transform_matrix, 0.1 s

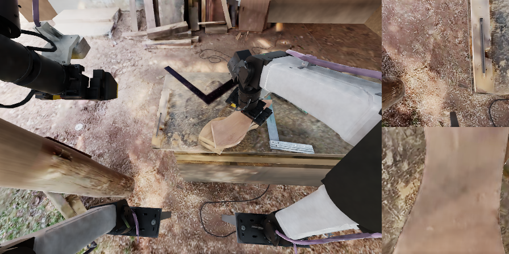R 367 -175 129, 26 -29 -92, -71 -71 2, 93. L 274 270 309, 48 -1 -88, 1 -100 2, 94. Camera 40 9 545, 52 5 -85, 5 -100 -3
right matrix: 0.659 -0.706 0.259 0.367 -0.646 -0.708 -0.285 -0.175 0.385 0.020 -0.923 0.129; gripper: 0.093
left matrix: 0.875 0.007 0.484 0.274 0.015 -1.000 -0.012 0.270 0.484 0.018 -0.875 0.309; gripper: 0.094

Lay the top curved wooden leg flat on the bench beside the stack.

right matrix: 0.663 -0.704 0.256 0.370 -0.652 -0.710 -0.265 -0.176 0.368 0.009 -0.930 0.111; gripper: 0.094
left matrix: 0.875 0.007 0.484 0.274 0.015 -1.000 -0.013 0.270 0.484 0.018 -0.875 0.309
